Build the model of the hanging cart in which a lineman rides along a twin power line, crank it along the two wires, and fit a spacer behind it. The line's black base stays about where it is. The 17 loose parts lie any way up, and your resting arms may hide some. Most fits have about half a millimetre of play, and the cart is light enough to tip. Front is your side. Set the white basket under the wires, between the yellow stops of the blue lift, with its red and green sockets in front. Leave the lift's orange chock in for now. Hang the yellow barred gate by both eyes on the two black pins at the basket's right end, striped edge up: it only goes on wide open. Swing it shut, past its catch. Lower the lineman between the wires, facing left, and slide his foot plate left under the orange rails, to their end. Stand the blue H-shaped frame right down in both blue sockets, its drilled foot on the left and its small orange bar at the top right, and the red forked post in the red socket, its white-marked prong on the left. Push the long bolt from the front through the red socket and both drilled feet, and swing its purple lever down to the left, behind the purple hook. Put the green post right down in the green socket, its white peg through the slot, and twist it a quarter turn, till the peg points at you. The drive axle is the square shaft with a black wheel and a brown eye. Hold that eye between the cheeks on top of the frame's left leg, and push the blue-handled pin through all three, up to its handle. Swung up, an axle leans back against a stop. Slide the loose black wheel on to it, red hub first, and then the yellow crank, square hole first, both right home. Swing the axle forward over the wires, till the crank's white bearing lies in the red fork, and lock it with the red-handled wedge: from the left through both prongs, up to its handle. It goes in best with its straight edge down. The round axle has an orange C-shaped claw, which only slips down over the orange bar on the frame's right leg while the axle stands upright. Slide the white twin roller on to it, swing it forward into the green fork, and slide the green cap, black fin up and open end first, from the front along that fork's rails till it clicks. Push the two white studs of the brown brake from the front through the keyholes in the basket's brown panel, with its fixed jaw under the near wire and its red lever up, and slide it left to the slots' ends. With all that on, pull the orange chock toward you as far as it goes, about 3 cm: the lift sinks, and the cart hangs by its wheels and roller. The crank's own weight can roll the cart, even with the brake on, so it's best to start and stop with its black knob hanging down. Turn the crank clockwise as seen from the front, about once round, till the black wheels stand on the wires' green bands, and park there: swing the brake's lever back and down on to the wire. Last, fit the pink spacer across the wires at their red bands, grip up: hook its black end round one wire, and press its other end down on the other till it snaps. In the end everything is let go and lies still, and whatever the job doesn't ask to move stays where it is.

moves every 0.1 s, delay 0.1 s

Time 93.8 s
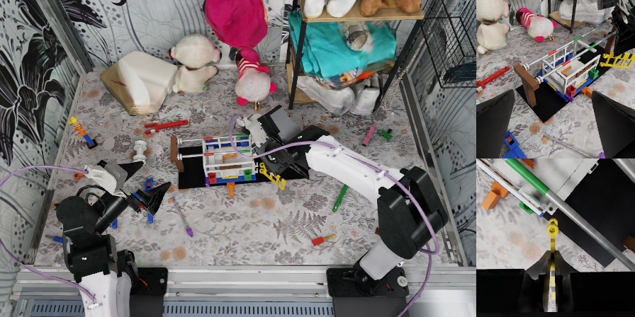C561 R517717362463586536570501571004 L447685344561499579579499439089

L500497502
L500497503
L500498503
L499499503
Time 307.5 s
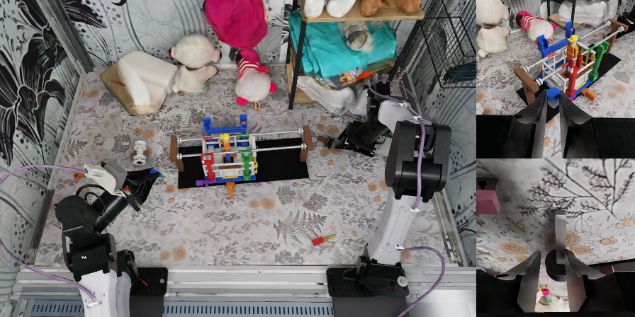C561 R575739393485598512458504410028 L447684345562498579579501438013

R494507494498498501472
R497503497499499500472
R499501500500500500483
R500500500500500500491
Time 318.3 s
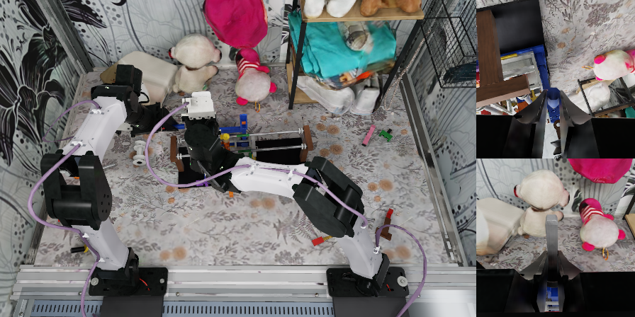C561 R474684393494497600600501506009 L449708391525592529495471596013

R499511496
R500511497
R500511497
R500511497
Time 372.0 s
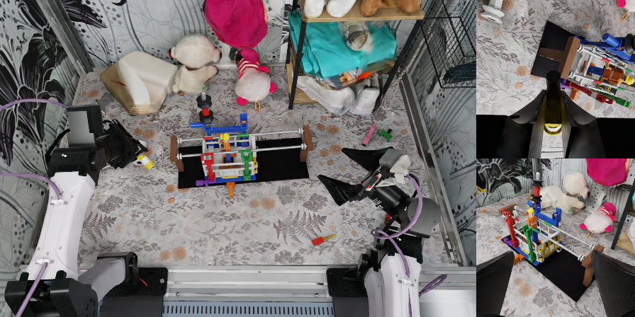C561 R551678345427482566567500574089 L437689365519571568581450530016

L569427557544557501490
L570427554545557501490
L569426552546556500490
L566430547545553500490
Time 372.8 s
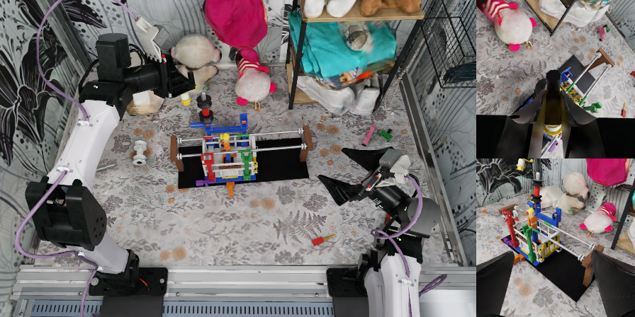C561 R551678345427482566567500574089 L470666399577534555564463433016

L533467518525522498490
L524478510520516498490
L518485504516513498490
L512487499513510497490
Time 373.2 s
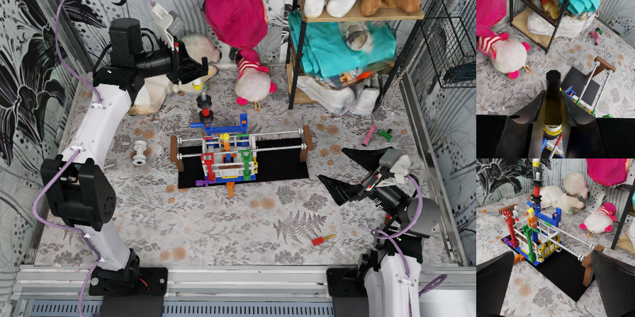C561 R551678345427482566567500574089 L477664406584526547553474419016

L510488496511509497490
L509490495508508498490
L509489494507508498490
L508487494507507498490
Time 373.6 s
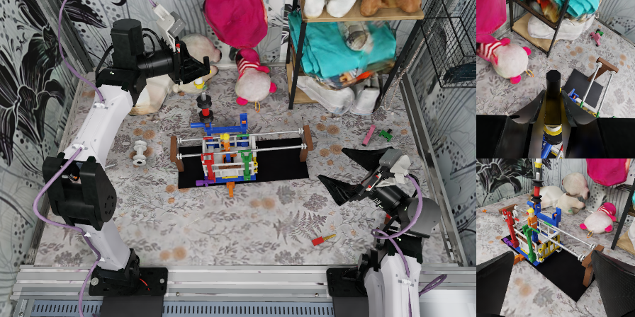C561 R551678345427482566567500574089 L478664407585525547552476418016

L508487494507507498490
L508487494507507498490
L508488494506507498490
L506490495505505499490
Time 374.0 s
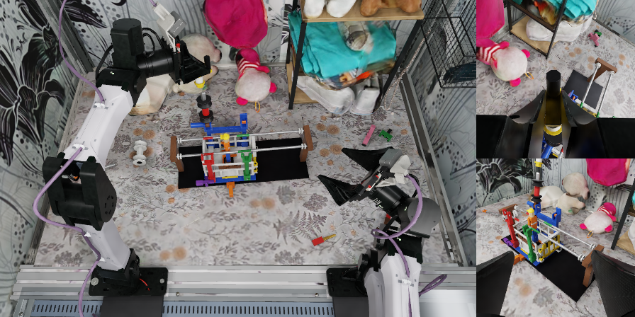C561 R551678345427482566567500574089 L478663406586523545550478416016

L503493497503503499490
L501495499
L500496500
L499497500
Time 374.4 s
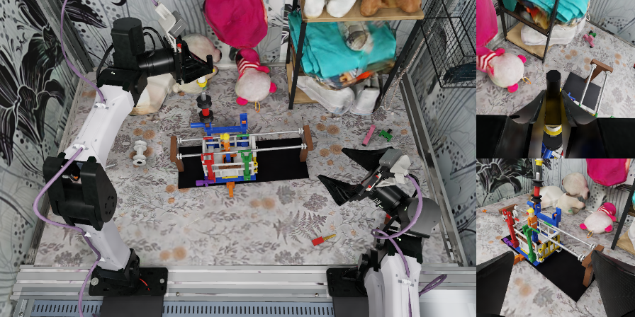C561 R551678345427482566567500574089 L480661405588520542546480413016

L499498500
L499498500
L499498500
L499498500
L499498500
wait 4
L499500500
L499501500
L499505499
L499509498
L499512497
L499515496
L499511496
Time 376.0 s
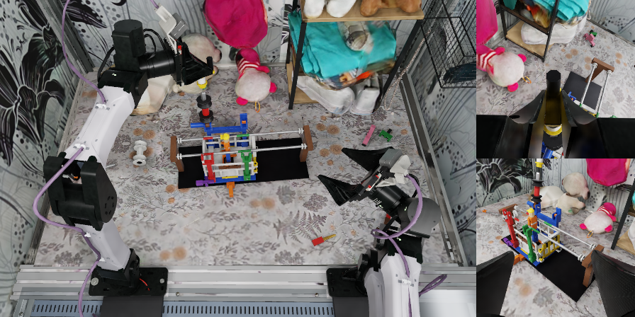C561 R551678345427482566567500574089 L480663405588521542546480414016

L499506496
L500501497
L500499497
L500500497
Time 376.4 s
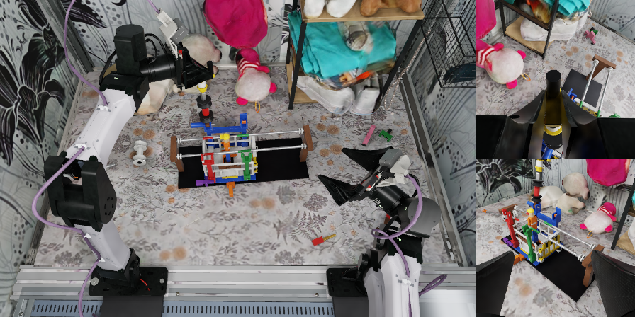C561 R551678345427482566567500574089 L480665405588521542546480414016

L500500497
L500501497
L500501497
hold
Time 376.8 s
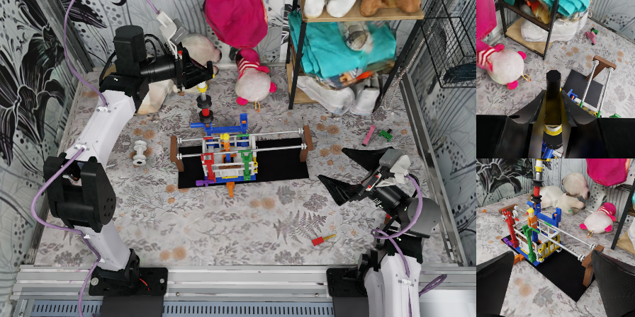C561 R551678345427482566567500574089 L480666404588520543546480414016

hold
hold
hold
hold
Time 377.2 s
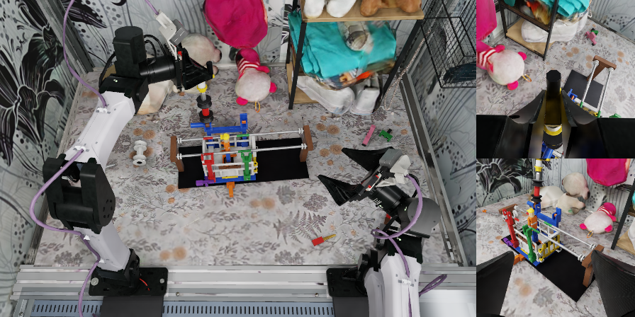C561 R551678345427482566567500574089 L480665404588520543546481413016

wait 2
L500503499
L500504499
L500505499
L500503499
L500501499
L500501498
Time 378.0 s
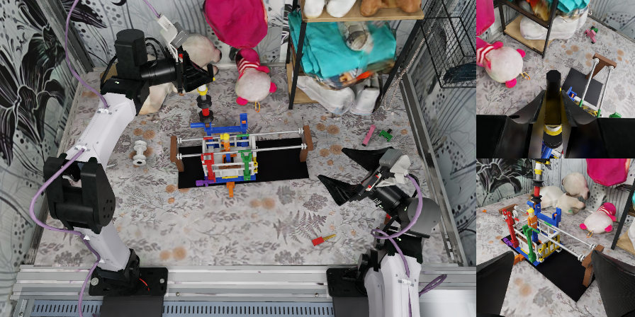C561 R551678345427482566567500574089 L480668404588521542546479414016

L500501498
L500500498
L500499499
hold
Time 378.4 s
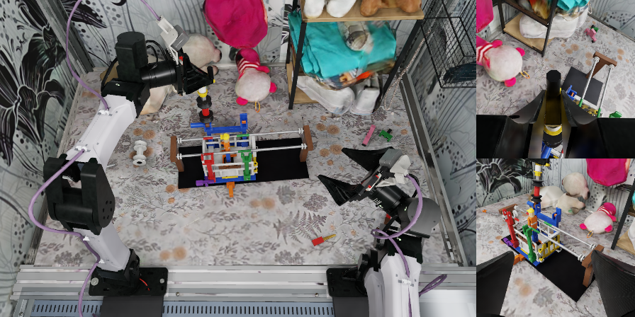C561 R551678345427482566567500574089 L480669403588521542546480414016

hold
hold
hold
hold
hold
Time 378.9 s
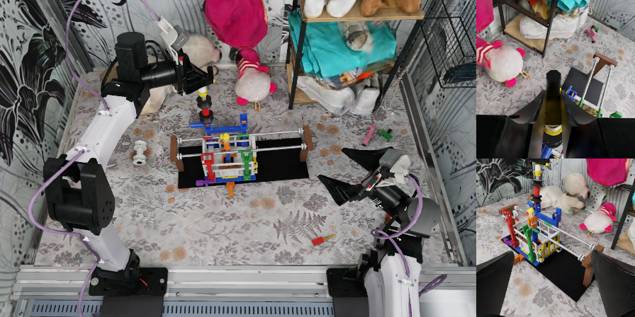C561 R551678345427482566567500574089 L480669403588520543546480414016

hold
hold
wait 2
L500503500501500500490
L500505499
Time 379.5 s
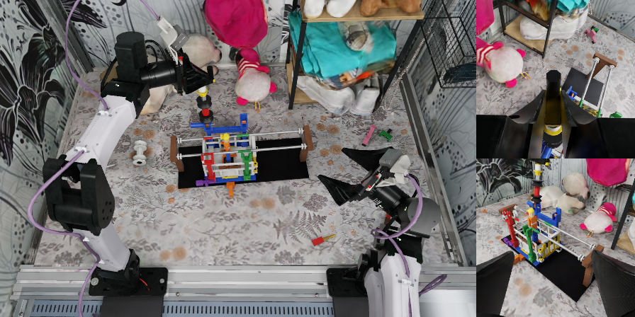C561 R551678345427482566567500574089 L480668403588520543546480414016

L500508497502500500490
L501509497
L501507497503500500490
L501504498503500500490
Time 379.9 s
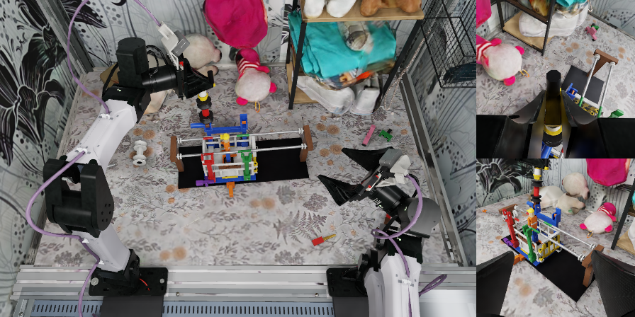C561 R551678345427482566567500574089 L480672402588520543546480413017

hold
hold
L500502501
L500502501
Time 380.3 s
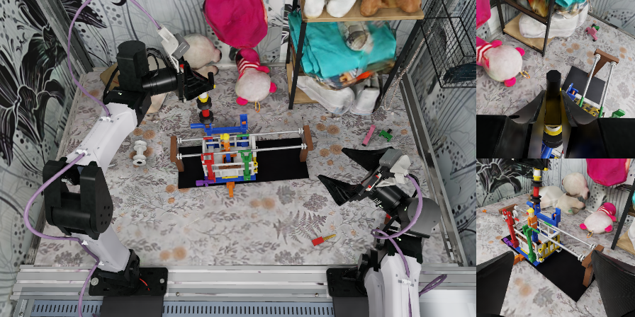C561 R551678345427482566567500574089 L480672401588519543546482413017

L500502501
L500502501
L500502501
L500502501
L500502501
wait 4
L501498496506502500490
L502495492512504500490
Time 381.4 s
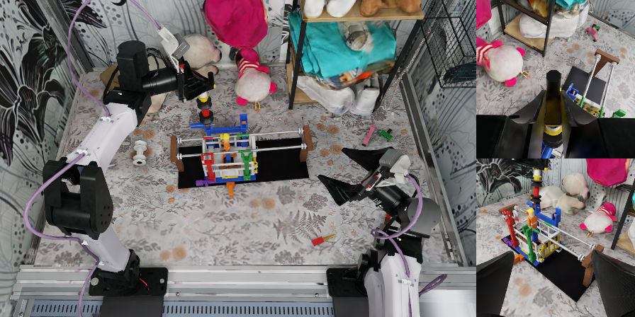C561 R551678345427482566567500574089 L480672402588519543546483413017

L502493482520507501490
L503493473525510502490
L503494468529511503490
L503496467530512504490
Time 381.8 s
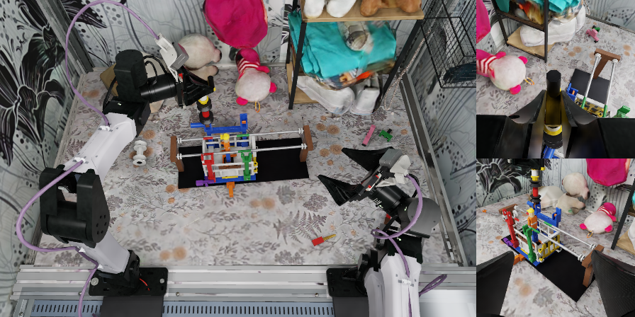C561 R551678345427482566567500574089 L480671396590512541542498409017

L503499468530511504490
L503501469530511505490
L503504470530511505490
L503506470529510505490
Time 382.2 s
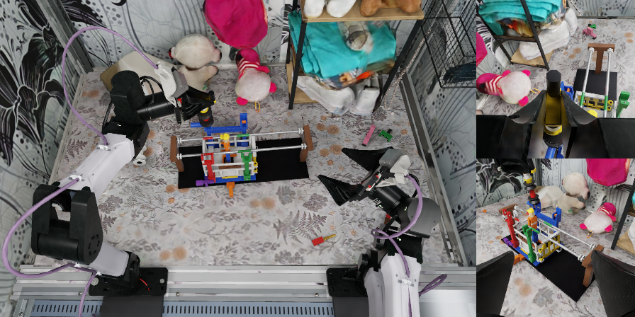C561 R551678345427482566567500574089 L481671386594505534532524408017

L502509471529510506490
L502511472528509506490
L502513474528508507490
L502514475529508507490
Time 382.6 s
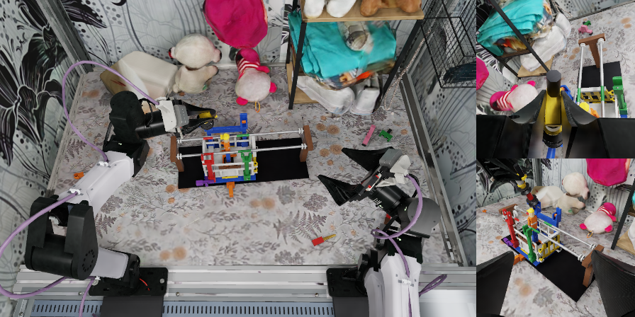C561 R551678345427482566567500574089 L482674376597502525521548415017

L502516476529507508490
L501517478530507508490
L501519479530506509490
L501520481530506509490
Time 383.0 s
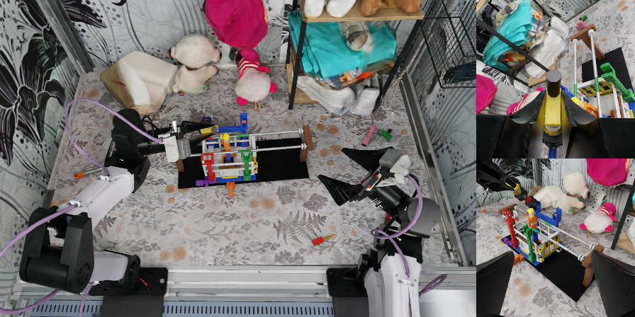C561 R551678345427482566567500574089 L482680368598503519511570429017

L501522483530506510490
L501524484529505510490
L500525486527504510490
L500525488525504509490
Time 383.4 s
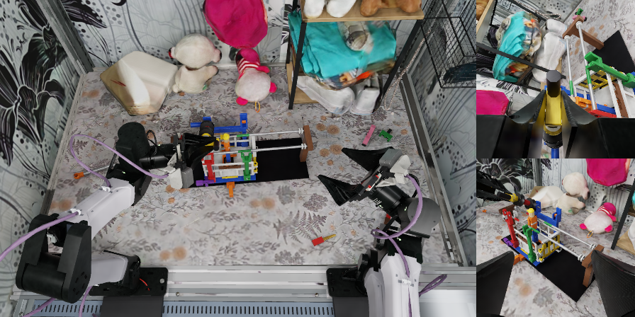C561 R551678345427482566567500574089 L483688362599508514500588452017

L500520491517503507490
L499516494510501505490
L499510497504500503490
L499506499
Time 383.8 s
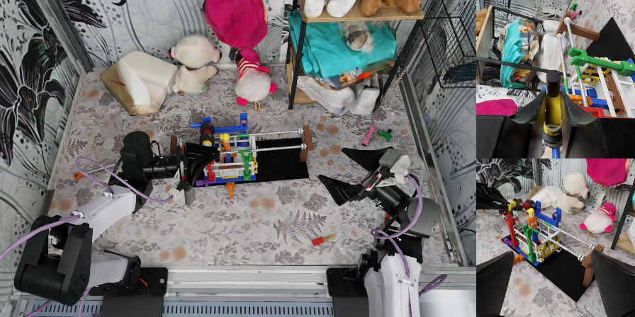C561 R551678345427482566567500574089 L483693359598512513494593464017

L499504500
L499503500
L499503500
L500503500
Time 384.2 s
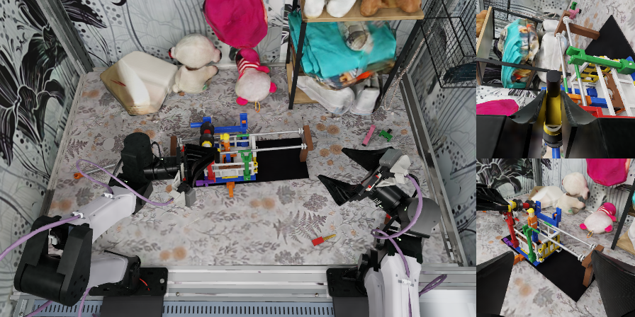C561 R551678345427482566567500574089 L483694359598512514493594465017

L500503500
L500502500
hold
hold
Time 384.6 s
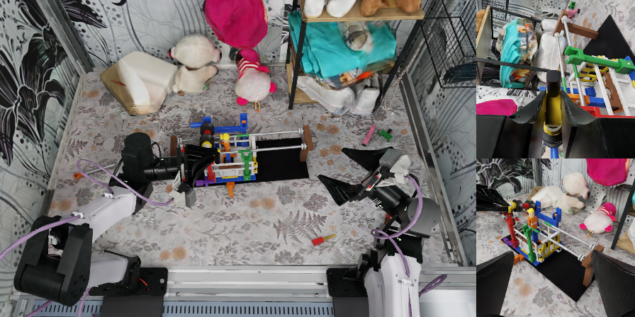C561 R551678345427482566567500574089 L483694359598513514493593465017

hold
hold
L499500500502500500490
L498500501505501500490
L498502500507501499490
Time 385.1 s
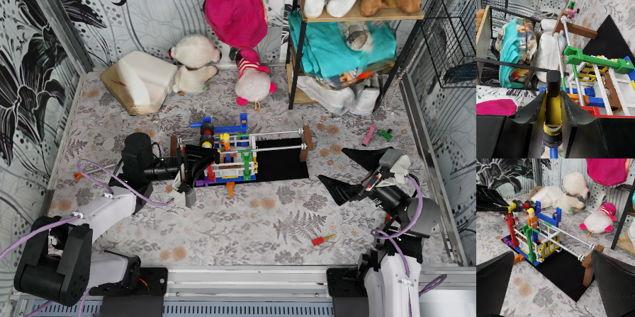C561 R551678345427482566567500574089 L483694359598513514493593465017

L497505500510501499490
L499508498511501499490
L500509499511501500490
L501508499512501500490
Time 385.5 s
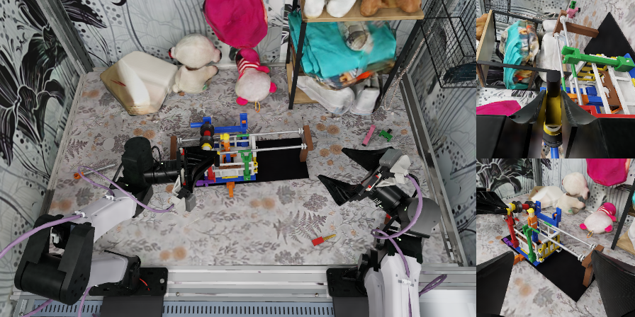C561 R551678345427482566567500574089 L483696358598512514492595471017

L500507501513501500490
L500508501513501499490
L501508501513501499490
L501507500513500499490
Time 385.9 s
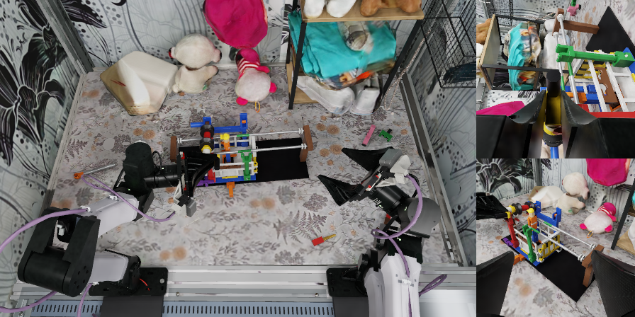C561 R551678345427482566567500574089 L482699357598511514492598480017

L500506501513500500490
L500507501512499500490
L501508501510499500490
L501508501508499500490
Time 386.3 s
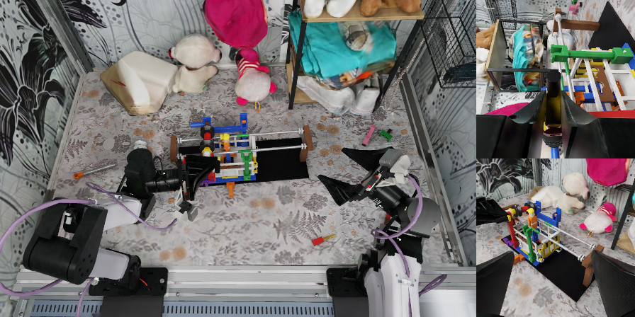C561 R551678345427482566567500574089 L482702357598510515492599488017

L501506501506500500490
L500502501505500500490
L500501501503500500490
hold
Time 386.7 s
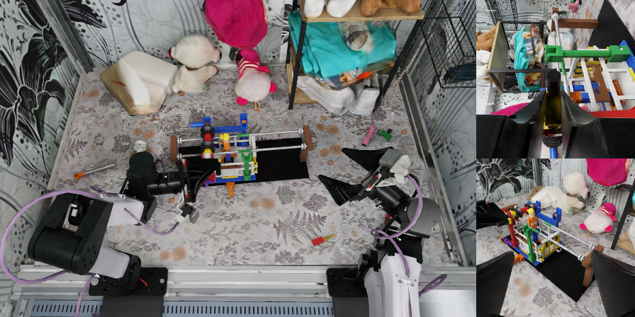C561 R551678345427482566567500574089 L483704357598510516491599492017

hold
hold
L500502500503500499490
L500502500504500499490
L500504499505500500490
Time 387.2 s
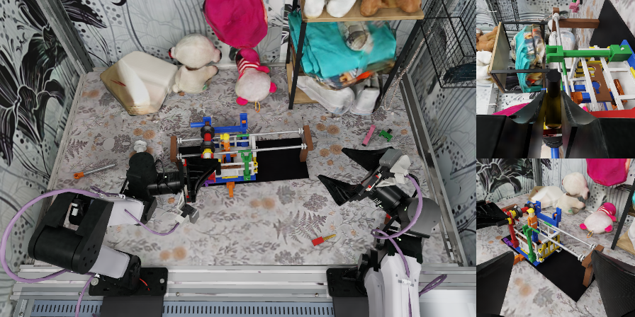C561 R551678345427482566567500574089 L483705357598510516491599494017

L501503498506500500490
L501503498505500500490
L501505498503500500490
L500502499
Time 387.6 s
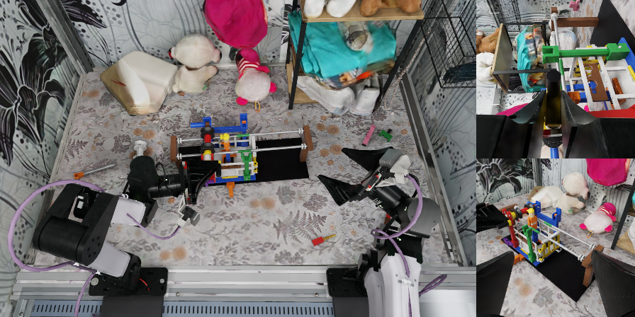C561 R551678345427482566567500574089 L483706356598509516491600498017

hold
hold
hold
hold
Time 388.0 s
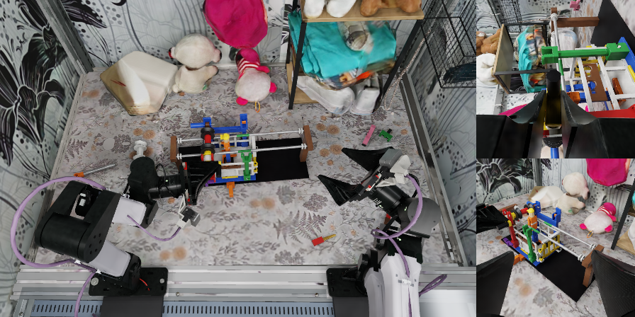C561 R551678345427482566567500574089 L483706356598509516491600500017

L500500500500501500515
L500500500500501500515
L500500500500500500514
hold
hold
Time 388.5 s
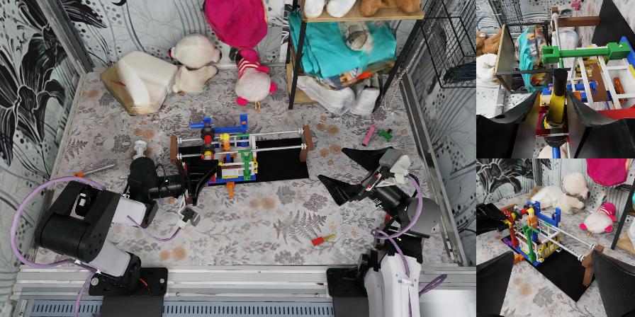C561 R551678345427482566567500574089 L483706356598509517491600501030

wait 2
R502512506492504502500 L498501499
R505523512484509503500 L496502497
R512538518473519504500 L492501493
R519547521465528503500 L489501488
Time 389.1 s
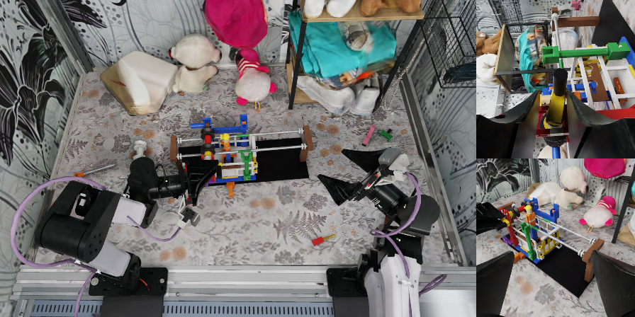C561 R551681346430486570570508571089 L483707356598509517491600500030

R524549521459536502500 L486498486
R527552519454541502500 L485496485500502500500
R526553513452541502492 L486496484
R526552507451541503492 L486500484497503500500
